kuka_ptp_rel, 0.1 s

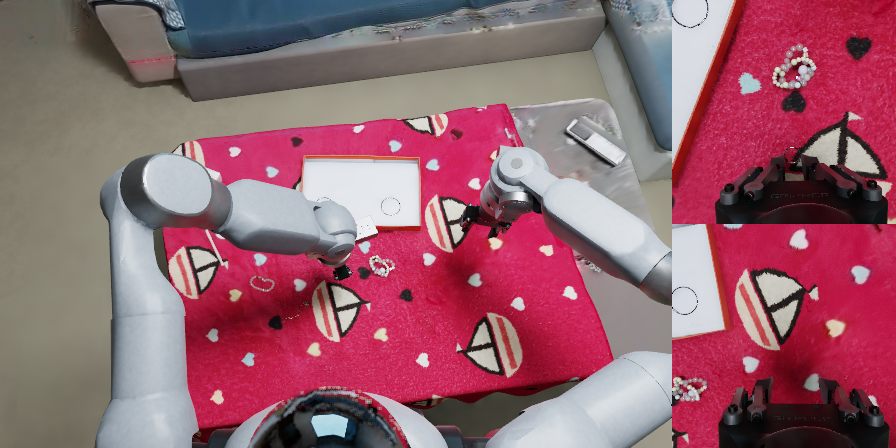R joints 22 31 -77 98 162 -38 67, 442 -302 164, 0 0 -100, -20 -98 0, 49. L joints -32 -83 110 -93 -114 38 -7, 386 -5 70, 1 -6 -100, -94 -35 1, 18. Camera 58 -13 1292, 34 1 -94, -1 -100 -2

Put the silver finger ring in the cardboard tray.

R: GRIP(49.7)
L: PTP_REL {A1 0.19, A2 -0.72, A3 0.34, A4 2.87, A5 1.23, A6 0.30, A7 2.74}
L: GRIP(0.0)
